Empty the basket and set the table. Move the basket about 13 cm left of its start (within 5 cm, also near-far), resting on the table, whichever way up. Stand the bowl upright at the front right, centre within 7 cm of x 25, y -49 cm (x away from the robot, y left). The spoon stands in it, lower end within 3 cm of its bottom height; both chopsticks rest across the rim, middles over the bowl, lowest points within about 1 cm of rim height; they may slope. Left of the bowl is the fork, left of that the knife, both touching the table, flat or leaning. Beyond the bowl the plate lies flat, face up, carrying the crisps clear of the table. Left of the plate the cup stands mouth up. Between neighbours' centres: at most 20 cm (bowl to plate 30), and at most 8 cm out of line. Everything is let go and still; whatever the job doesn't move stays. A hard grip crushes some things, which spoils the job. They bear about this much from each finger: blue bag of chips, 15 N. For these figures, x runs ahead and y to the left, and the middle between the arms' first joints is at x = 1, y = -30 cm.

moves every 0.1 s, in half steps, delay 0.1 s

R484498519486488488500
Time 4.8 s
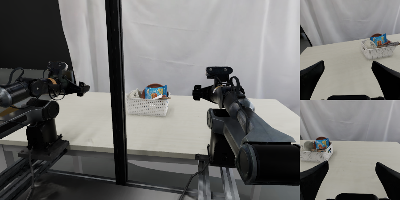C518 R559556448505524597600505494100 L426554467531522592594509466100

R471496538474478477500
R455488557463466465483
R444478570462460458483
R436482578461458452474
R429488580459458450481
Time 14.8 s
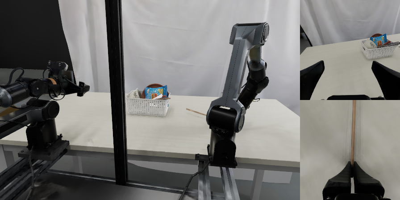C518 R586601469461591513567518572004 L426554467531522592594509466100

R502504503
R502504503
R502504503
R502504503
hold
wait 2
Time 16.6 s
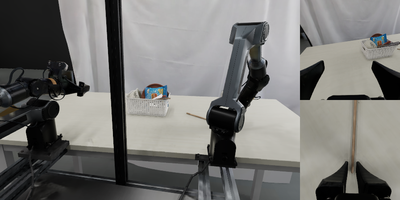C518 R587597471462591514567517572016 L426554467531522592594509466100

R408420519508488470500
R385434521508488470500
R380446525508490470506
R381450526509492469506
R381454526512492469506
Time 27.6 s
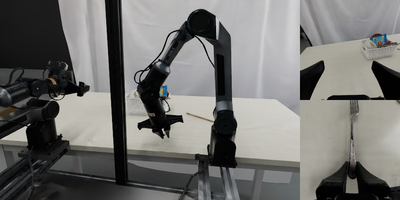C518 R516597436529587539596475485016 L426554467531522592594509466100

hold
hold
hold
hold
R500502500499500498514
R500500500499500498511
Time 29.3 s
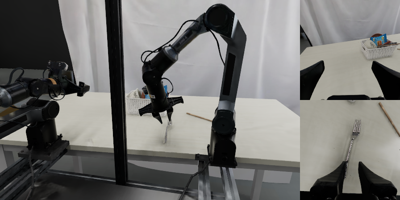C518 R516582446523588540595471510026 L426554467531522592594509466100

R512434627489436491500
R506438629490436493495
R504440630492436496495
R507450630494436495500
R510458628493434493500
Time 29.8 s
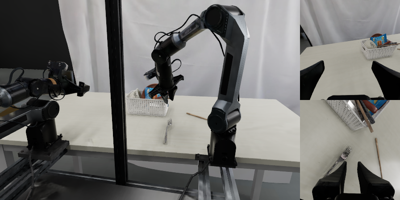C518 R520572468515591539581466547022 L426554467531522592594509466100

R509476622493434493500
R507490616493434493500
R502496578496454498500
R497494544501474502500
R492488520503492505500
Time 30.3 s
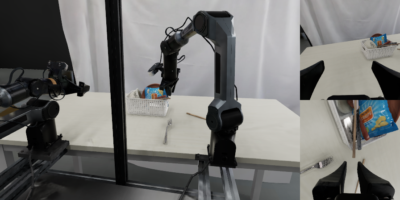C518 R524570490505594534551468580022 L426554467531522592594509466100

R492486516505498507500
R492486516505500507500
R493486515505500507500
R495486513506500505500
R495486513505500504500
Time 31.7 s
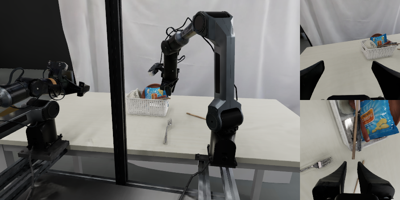C518 R523570491503594534548469582022 L426554467531522592594509466100

R488538541506502505500
R491540539505502504500
R497534537506502505500
R500532534506502505500
R501516526505502504500
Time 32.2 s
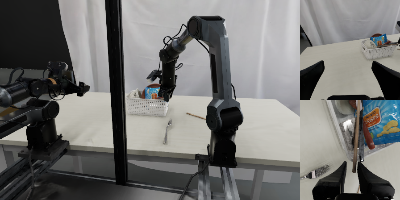C518 R522579495503594533548469582022 L426554467531522592594509466100

R503506518
R504500512
R503500510
R503500510504502502479
R503500510504502502479
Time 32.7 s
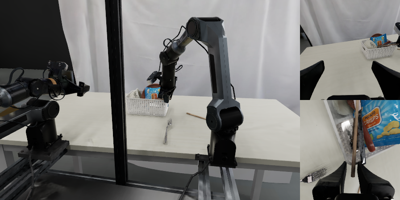C518 R521581497502594534548469582022 L426554467531522592594509466100

R500502507502502503489
R500504507501502504494
R500504507501500502494
R499504506501500502494
R509494499
R519484492
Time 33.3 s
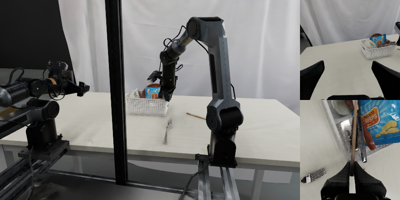C518 R522581498503593536549468581007 L426554467531522592594509466100

R533474481
R545464470
R552458465
R553452464
R537462476
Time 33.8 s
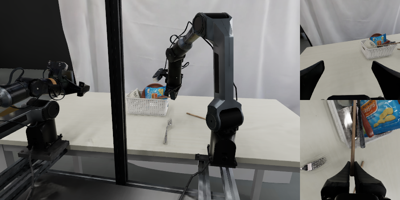C518 R529576493503593535548468581007 L426554467531522592594509466100

R519476489
R505486497
R502490499
R503488500
R501488502
R501488502
R501488502
R501488502
R501488502
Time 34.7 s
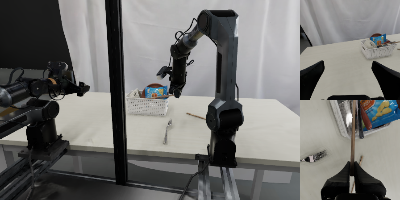C518 R532574491503594535548468582007 L426554467531522592594509466100

R501490502
R501492502
R501494502
hold
hold
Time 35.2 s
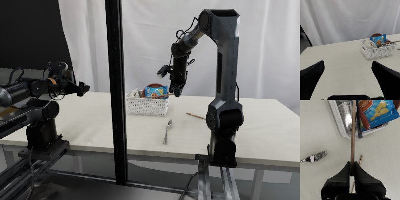C518 R533573490502593536549468581007 L426554467531522592594509466100

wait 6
R522486489500500507494
R546474475500500514494
R548474471499500516494
R556486465496500515494
R564494462494502516494
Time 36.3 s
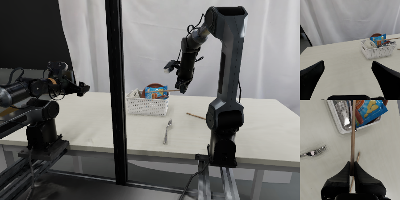C518 R539567488495593537552470580007 L426554467531522592594509466100

R572498460494502519494
R575506464492504520494
R574514466491504519494
R576520468490504520494
R575530471490504520494
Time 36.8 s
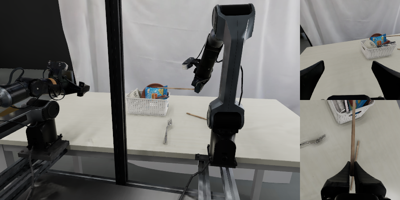C518 R555566483485592535559480578007 L426554467531522592594509466100

R573536475488504518494
R570546477487506519494
R565556478484504519494
R565562481484502519494
R563562485484502516494
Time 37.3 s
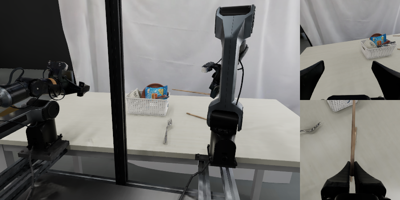C518 R571572479475592531565492576007 L426554467531522592594509466100

R559562487484500516494
R556566485486500518494
R553568484486500518494
R546570485485500520494
R537566486487498519494
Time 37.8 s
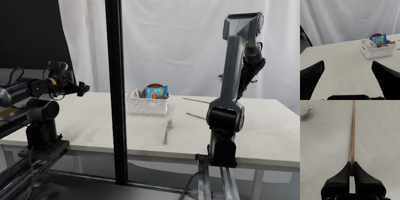C518 R585584476466591523566505575007 L426554467531522592594509466100

R525560487488498518494
R518550487490498514494
R509534491493498510494
R501530494496498508494
R495530496496498508494
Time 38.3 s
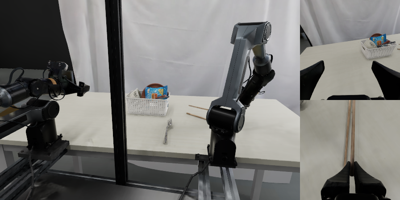C518 R591593474460590518566514574007 L426554467531522592594509466100

R494532495496498505494
R497530495
R498528497
R498530497
R498530497
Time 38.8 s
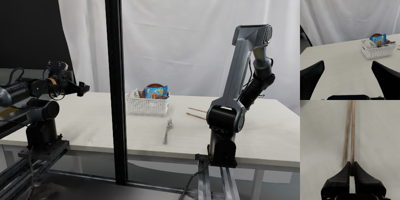C518 R591597474458589517564516575007 L426554467531522592594509466100

R497528495
R495524493
R494518492
R494516492
R494514492
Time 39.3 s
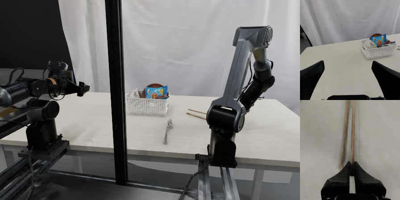C518 R592599475458589518564515575007 L426554467531522592594509466100

R491514491496502505494
R491514491496502505494
R491514491
R491514491
R491514491
R493512493
R494510492
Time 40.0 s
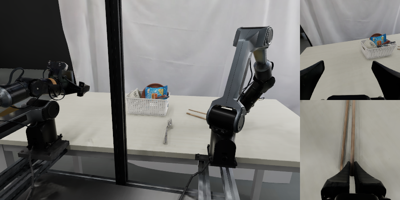C518 R591600475458589518565516574007 L426554467531522592594509466100

R494510492
R493510493
R493510493
R493510493
R493510493
R493510493
R494508495
R498504497
hold
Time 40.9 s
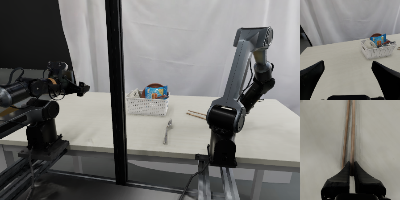C518 R591601474456588517565518574007 L426554467531522592594509466100

hold
hold
R500500500500500500514
R500500500500500500510
R500500500500500500507
hold
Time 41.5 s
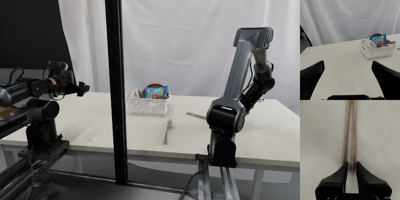C518 R591601474456588517565518574017 L426554467531522592594509466100

hold
hold
R500472500
R500442500
R471420511503496488500
R445408522505492477500
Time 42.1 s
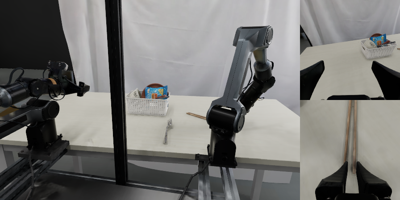C518 R590599474456588517565518574017 L426554467531522592594509466100

R411418534508490470500
R390432539507490468500
R384446541508492470500
R383450542511492470500
R381454543512494472504
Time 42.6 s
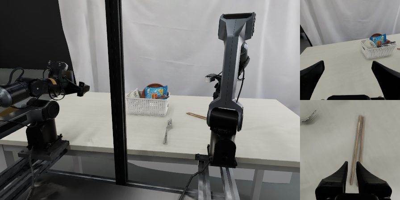C518 R571583481473594518561502579017 L426554467531522592594509466100

R381454543513494473500
R382456545515496472500
R380452549517494473500
R379448555522494472500
R379450555525494473500
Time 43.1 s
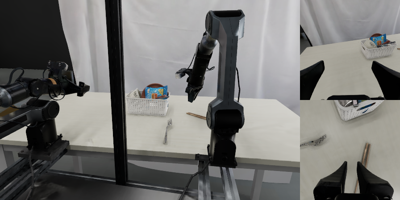C518 R548577487487597521555490583020 L426554467531522592594509466100

R376458554525494473500
R375466553523494471500
R384480554524494468500
R394492554524496465500
R436496538517498476500
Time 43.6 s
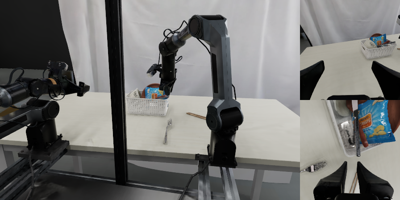C518 R520572498507593535543465583020 L426554467531522592594509466100

R471492521512500486500
R495486511507502495500
R500484510506502498500
R499484508
R499486508
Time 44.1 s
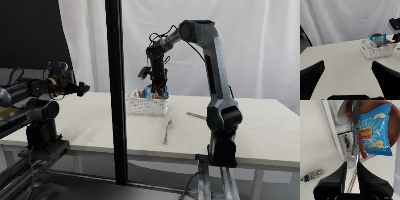C518 R514573500514591539538458583020 L426554467531522592594509466100

R499486508
R499486508
R499486508
R499486508
R497488507
R498490504
R498494501
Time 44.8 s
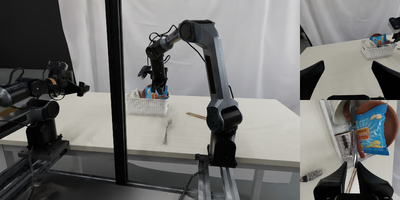C518 R514572502515590541539457581020 L426554467531522592594509466100

hold
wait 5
R503516515500494500500
R508532529500488500500
R510546537502484499500
R510552542500486500500
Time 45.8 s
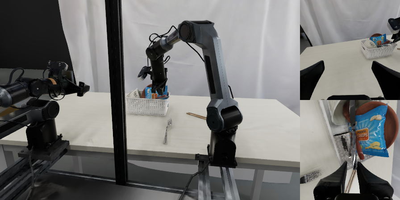C518 R515574504514590542536456582020 L426554467531522592594509466100

R510554535500490500500
R510552527
R506534518
R505520511
R505512507
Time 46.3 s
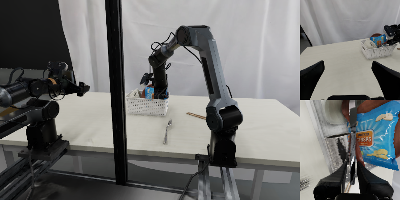C518 R516582509512590542532456584020 L426554467531522592594509466100

R505510504
R505510504500498500480
R505510504501500502480
R505510504500500500491
R504510502498500501491
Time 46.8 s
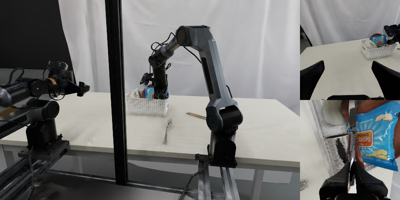C518 R516582509512590542532456584010 L426554467531522592594509466100

R504510502498500501491
R506494501
R507480500
R525468490
R540456484
R556450475
R564454466
R547474473
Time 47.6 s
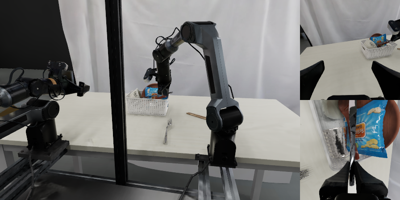C518 R521575507512590543531456584010 L426554467531522592594509466100

R526488484
R510500493
R505502494
R505502494
R504502495
R505500497
R505500497
R505500497
R505500497
R505500497
R505500497
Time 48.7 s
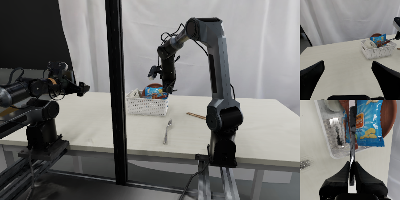C518 R525572505512590542531456584010 L426554467531522592594509466100

R505500497
R503500498
hold
hold
hold
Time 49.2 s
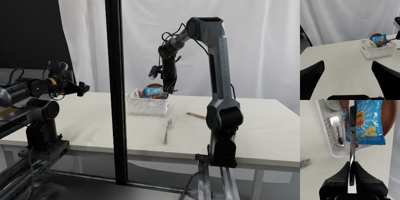C518 R526572504512590541532457584010 L426554467531522592594509466100

hold
R498498477503512508491
R498498450504524512491
R492498427504536519491 L533490516491516511500
R483498421506540523491 L567480531485530523500
R473498418507540524491 L603468547480544534485
R468500417509542526491 L622460557484552539485
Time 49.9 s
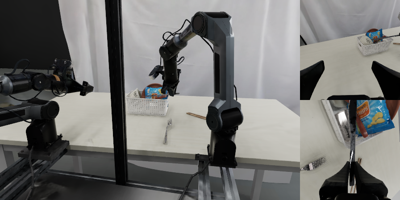C518 R526572491512591540552460575010 L432555470538532587589512456097

R464504415509542526491 L631470563485552540478
R460506413507542527491 L633482565486550539485
R457510413505540528491 L631494566487548534479
R457514413505540528491 L630504564485548530486
R459520411504540529491 L630516564485548528480
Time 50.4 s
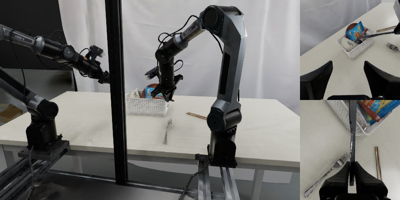C518 R520573475509591541576467556010 L455550481551552568566526430065

R460524413504542529491 L631524563489548525486
R461534418501542529491 L628532561491548521480
R460542420500542527491 L624536563491550519487
R461554425497542524491 L620546561493552515484
R463560428496544522491 L618552561495554511490
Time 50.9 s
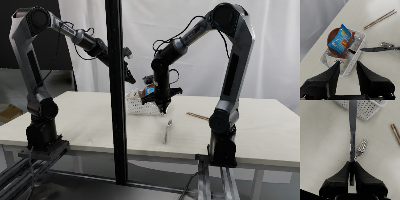C518 R512579455504592540595485527010 L483556498559568543531529410031

R465570437495544521491 L612558560497556507494
R468578442493544517491 L611562558498556504500
R476578456493536515491 L604566553498556501500
R481576467495530511491 L599568545499558498500
R490568483498516504491 L562544522498540497500
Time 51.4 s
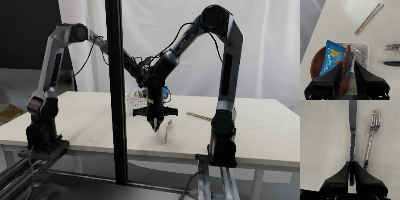C518 R506593443502593536600499497010 L506570512567572518494530405023

R496564491500506500491 L530522503496522498500
R499542496 L510502493496508498500
R502524496 L507492495
R503512498 L504494495
R505510497499496496491 L504496495
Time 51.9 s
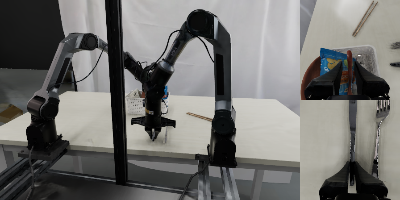C518 R504601442501593536599503490010 L512575514569572510483529406023

R505510497501496494514 L503498493
R505510497501496494512 L503498493
R505510497501496494509 L503498493
R507510495498496494500 L503498493
R507510495498498494500 L503498493
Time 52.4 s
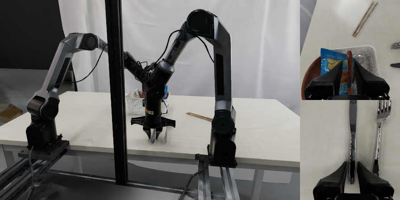C518 R504601442500593536600503491021 L512575514569572510482529406023

R507510495498498494500 L502498496
R507480493499498496500
R506450491499498496500
R507456493500498493500
R505476494500498493500
